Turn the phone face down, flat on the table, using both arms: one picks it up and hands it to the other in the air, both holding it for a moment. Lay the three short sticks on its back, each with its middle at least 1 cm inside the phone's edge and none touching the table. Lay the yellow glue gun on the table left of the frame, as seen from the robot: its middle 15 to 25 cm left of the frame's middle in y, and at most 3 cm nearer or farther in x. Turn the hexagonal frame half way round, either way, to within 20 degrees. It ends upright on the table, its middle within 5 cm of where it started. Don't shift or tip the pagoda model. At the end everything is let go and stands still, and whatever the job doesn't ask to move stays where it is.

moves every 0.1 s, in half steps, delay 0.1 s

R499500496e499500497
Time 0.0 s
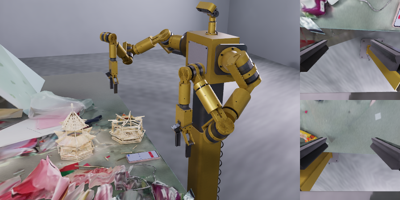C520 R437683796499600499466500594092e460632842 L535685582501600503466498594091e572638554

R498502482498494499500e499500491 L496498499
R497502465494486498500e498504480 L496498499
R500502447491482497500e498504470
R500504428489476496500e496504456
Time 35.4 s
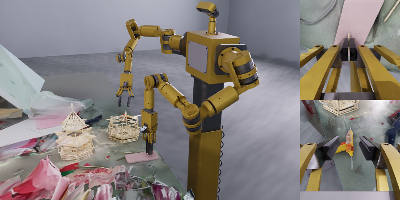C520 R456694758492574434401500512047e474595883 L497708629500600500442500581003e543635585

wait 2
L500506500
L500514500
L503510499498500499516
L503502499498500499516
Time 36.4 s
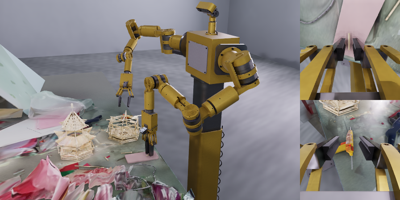C520 R456694758492574434401500512047e474595883 L498710629500600500442500581017e543636585

hold
L500488500
L500476500
L467448510500516500500
L436424520500534500500
L420412523501536503500
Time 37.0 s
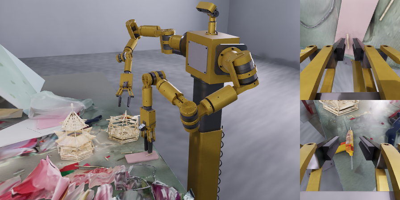C520 R456694758492574434401500512047e474595883 L494703630502600500450501586017e539631588

L420412523501534503500
L450446514499518502500
L485480507
hold
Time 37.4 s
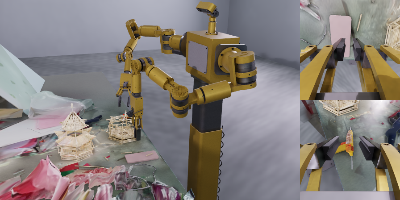C520 R456694758492574434401500512047e474595883 L482690634501600500467500595017e531617595

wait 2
L499508504500502500500e499500502
L495528515501508496500e495496513
L489550526501514492500e489488530
L480564527501516492500e487484544
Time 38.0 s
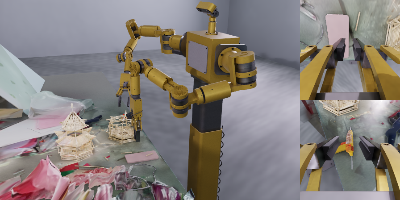C520 R456694758492574434401500512047e474595883 L481694636503600501472500596017e531617597

L466568520501516496500e487484549
L451564506499512502500e488484551
L443550495498510506500e491484550
L446532485495506507500e494488540
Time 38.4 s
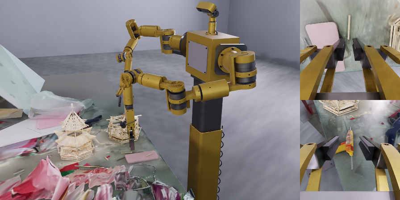C520 R456694758492574434401500512047e474595883 L473708640505600502483499599017e528614606

L463514489495504507500e496494524
L484504497e499498504
hold
hold
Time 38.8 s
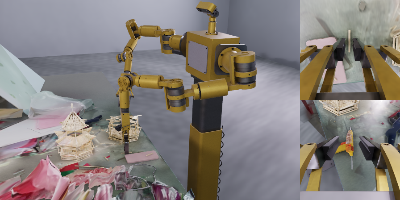C520 R456694758492574434401500512047e474595883 L467712638501600500486500599017e528612612

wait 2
L500502500
L500504500
L501506503
L501506503
L500504500
L500504500
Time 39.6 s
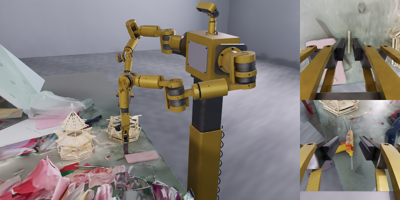C520 R456694758492574434401500512047e474595883 L466712638500600500486500599017e527612612

L500506500
L502504501
L502504501
L500506500
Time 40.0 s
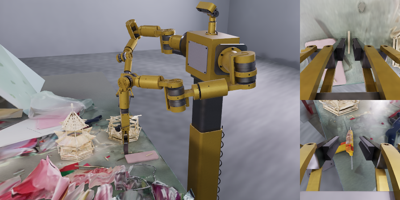C520 R456694758492574434401500512047e474595883 L466712639501600500486500599017e528613612

L500504500
L502504501
L502506501
L500504500
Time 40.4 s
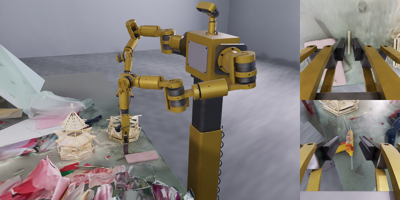C520 R456694758492574434401500512047e474595883 L466713639501600500486500599017e528613612

L500504500
L500500500
L500500500
L502500501
L502498501
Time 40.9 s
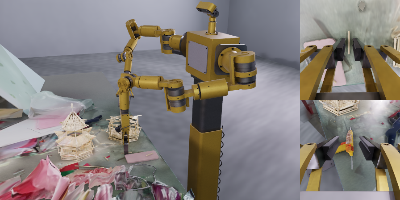C520 R456694758492574434401500512047e474595883 L467713639501600500487500599017e528613613

hold
hold
L500500500
L500498500500500500483
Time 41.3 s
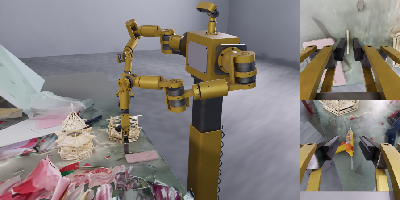C520 R456694758492574434401500512047e474595883 L467713639501600500487500599017e528613613

L500498500500500500483
L500500500500500500493
hold
hold
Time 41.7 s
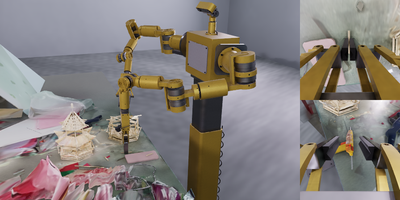C520 R456694758492574434401500512047e474595883 L466713639500600500487500599003e528613612

hold
L500490500
L500482500
L527458482500518500498
L555434464500534500498
L531458473501520503498
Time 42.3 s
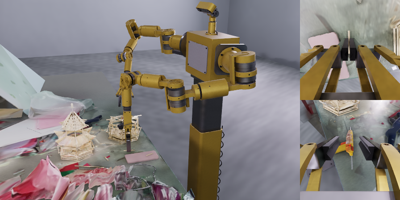C520 R456694758492574434401500512047e474595883 L472707637502600499497501600003e528612606

L503488486
hold
hold
hold
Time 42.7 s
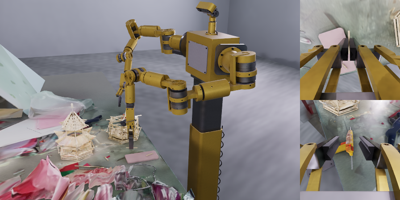C520 R456694758492574434401500512047e474595883 L474703635500600500501500600003e530610596

hold
L510504495501508498498e502506494
L533516484501528496498e512524470
L554526472501544498498e526540445
L564526463500550500498e536548432
L556520460500546500498e537544437
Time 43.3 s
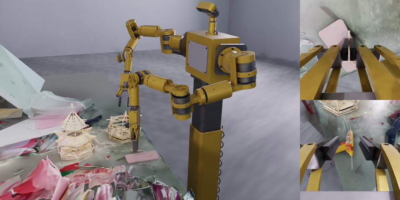C520 R456694758492574434401500512047e474595883 L481706630501600499526500597003e533615590

L535512472502528501498e527528459
L515506488502510501498e513512481
L506504496
hold
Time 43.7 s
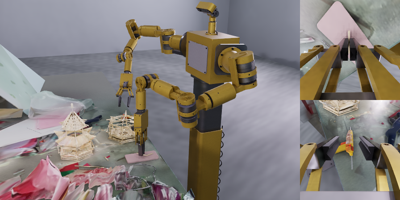C520 R456694758492574434401500512047e474595883 L487708626500600500543500590003e537620582

hold
hold
L500506500
L500514500
L502510501500500500516
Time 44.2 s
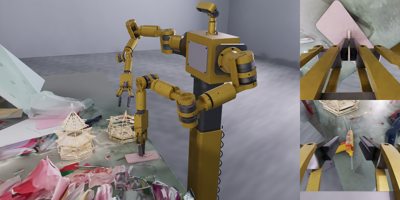C520 R456694758492574434401500512047e474595883 L487709626500600500543500590003e538621582

L502502501498500499516
L500500500500500500513
hold
hold
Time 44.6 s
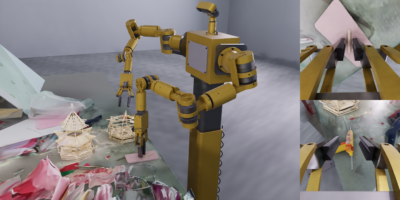C520 R456694758492574434401500512047e474595883 L488710626500600500543500590017e538621582

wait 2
L500488500
L500476500
L469458498507512509500
L439444498517522519500
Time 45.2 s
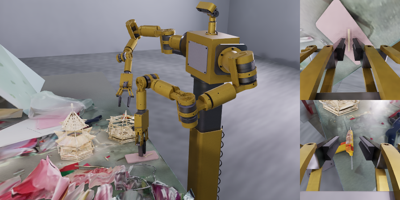C520 R456694758492574434401500512047e474595883 L487707626499600501545500589017e538620581

L461464495511512512500
L492490493
hold
hold
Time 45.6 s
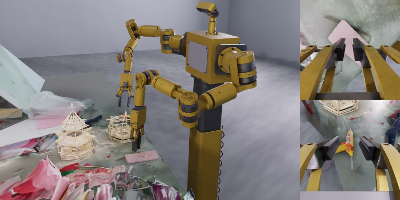C520 R456694758492574434401500512047e474595883 L480701625493599508552497585017e539618577

hold
L495502502e499500504
L485504507504504499500e495500507
L470506513508508501500e494500511
L457510515509508503500e492502516
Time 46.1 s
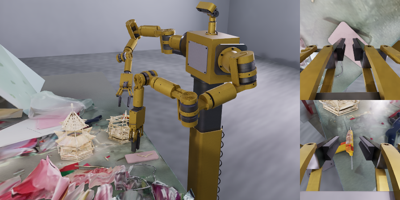C520 R456694758492574434401500512047e474595883 L478702626493599510554496584017e539618578

L444512514511510506500e491504520
L436514514512512508500e490504524
L429514509513512511500e489502526
L427516504511512510500e488502530
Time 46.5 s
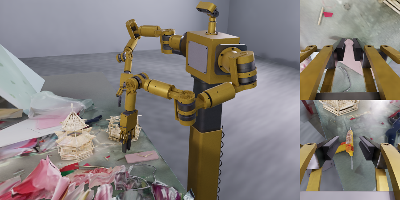C520 R456694758492574434401500512047e474595883 L465704628489598519562492578017e536618582

L426518493509510512500e487502531
L429516490507510515500e490504528
L438516483505508515500e492504523
L448516480502506513500e492502523
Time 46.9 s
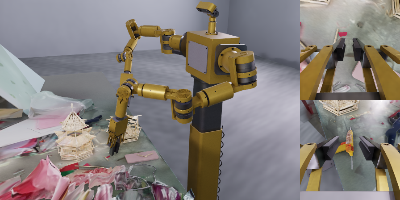C520 R456694758492574434401500512047e474595883 L449708627481595526570495571017e534619588

L457514478500504511500e493502519
L470512483501504509500e494502517
L482506490e497502508
L494504498e498500506
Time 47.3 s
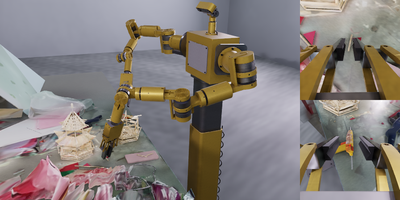C520 R456694758492574434401500512047e474595883 L441710623474592528573500568017e533619592

hold
hold
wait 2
L502500501
L502502501
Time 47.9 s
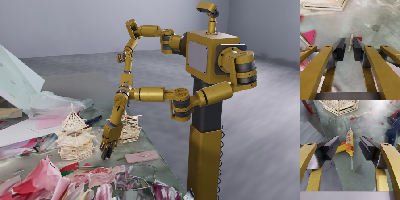C520 R456694758492574434401500512047e474595883 L441711623474592529573499568017e533619593

L503504503
L504504501
L504504501
L504504501
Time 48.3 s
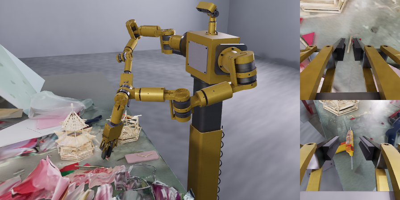C520 R456694758492574434401500512047e474595883 L441711624474592529573499568017e533620592

hold
L500504500
L500506500
L502504501
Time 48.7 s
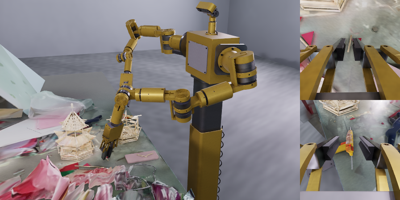C520 R456694758492574434401500512047e474595883 L441711624474592529573499569017e533620592

L502504501
L500504500
hold
L502504501
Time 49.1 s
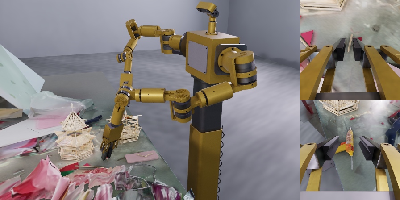C520 R456694758492574434401500512047e474595883 L441712624474592529573499569017e533620592

L502506501
hold
L500500500
hold
L502500501
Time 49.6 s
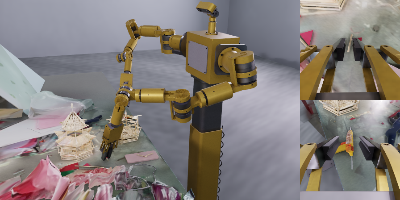C520 R456694758492574434401500512047e474595883 L441712624474592529573499569017e533620592

L504498501
hold
hold
hold
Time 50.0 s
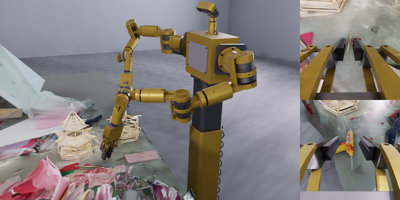C520 R456694758492574434401500512047e474595883 L441712625474592529573499568017e533620592

hold
L500500500500500500495
L500500500500500500495
L500500500500500500494
L500500500500500500495
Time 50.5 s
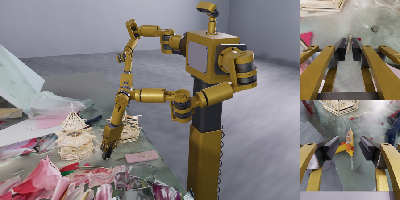C520 R456694758492574434401500512047e474595883 L441712624474592529573499568012e533621592

L500500500500500500495
L500500500500500500495
hold
hold
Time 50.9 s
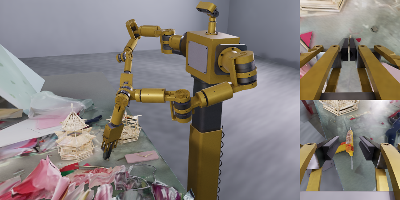C520 R456694758492574434401500512047e474595883 L441712624474592529573499568003e533620592

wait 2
L500490500500500500507
L501482498
L535454497
L569430497
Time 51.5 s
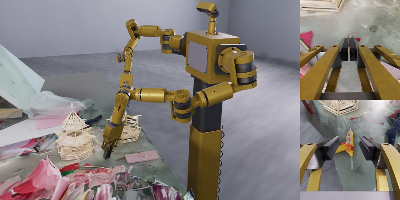C520 R456694758492574434401500512047e474595883 L443709625474592529573499568003e535620589

L582424490
L581424486
L546456491
L509488493
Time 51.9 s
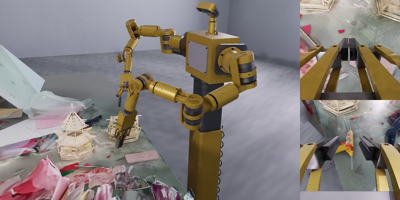C520 R456694758492574434401500512047e474595883 L459695624474592529573499569003e543619571

hold
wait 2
L511512500e508510496
L536536500498502499500e525534483
L566560498e548556472
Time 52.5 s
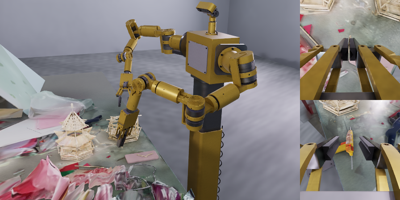C520 R456694758492574434401500512047e474595883 L461695623474592528573500568003e546621568

L583566499e562566467
L580556496e564558469
L556536496e546536478
L524518498e523514489
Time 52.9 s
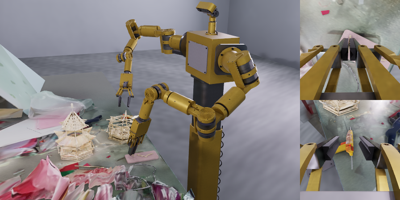C520 R456694758492574434401500512047e474595883 L475706623474592528574500567003e556632563

L504504499
hold
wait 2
L501508498
L501514498
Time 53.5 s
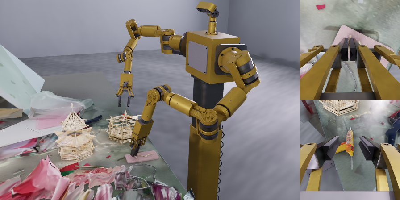C520 R456694758492574434401500512047e474595883 L477708623474593528574500568003e558633562

L502510501502500501516
L500504500502500501516
L501502498500500500511
hold
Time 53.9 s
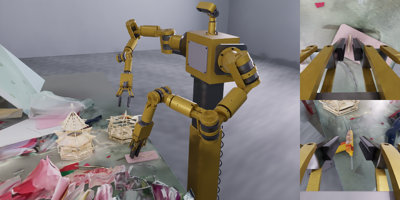C520 R456694758492574434401500512047e474595883 L477709623474592529573500568017e559634562

hold
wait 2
L500488500
L500476500
L512440483487500489533
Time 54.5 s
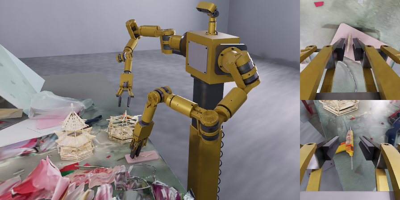C520 R456694758492574434401500512047e474595883 L478709623475592528574500568017e558632563

L525406466476500479533
L518386468474502478522
L514382467471502479505
L500426487484500490500
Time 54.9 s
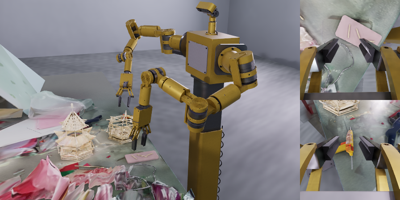C520 R456694758492574434401500512047e474595883 L484691615491599512573499568049e547620567

L488474504
hold
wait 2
R495520483e482508479
R489558452500498500500e451526440
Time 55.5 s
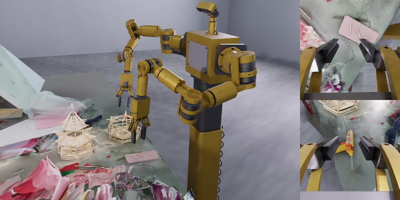C520 R456694758491574434401500512047e473596881 L483684615492599508573500568050e542614571

R498568444e448532431
R511540470e473520461
R512510491
hold
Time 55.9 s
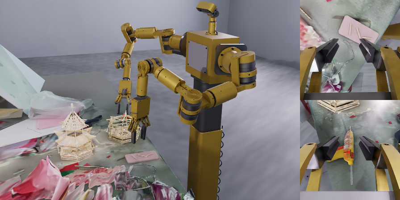C520 R455704750492574434401500511047e466600872 L483684615492599508573500568050e542614571

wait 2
R499510491
R500518483
R501520479
R501522479
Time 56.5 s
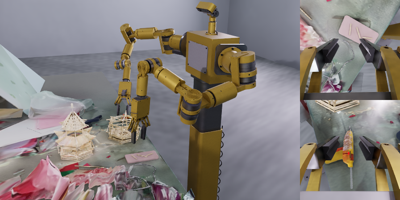C520 R454706748492574434401500511047e465601870 L483684615492599508573500568050e542614571

R502522482
R502512488
R503508492
R501510492
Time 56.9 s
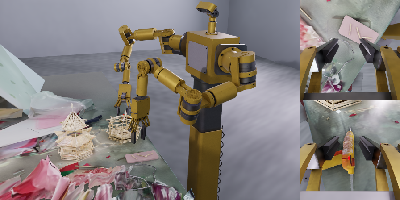C520 R454709745492574434401500511047e462603866 L483684615492599508573500568050e542614571

R500506494500500500468
R501502498500500500468
R500500500500500500479
R500500500500500500488
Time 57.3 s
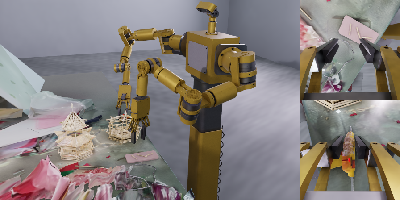C520 R454710744492574434401500511027e462603865 L483684615492599508573500568050e542614571

R500500500500500500488
R500500500500500500488
R500486500
R500470500
R502434494503510499490
R506406489503520499490
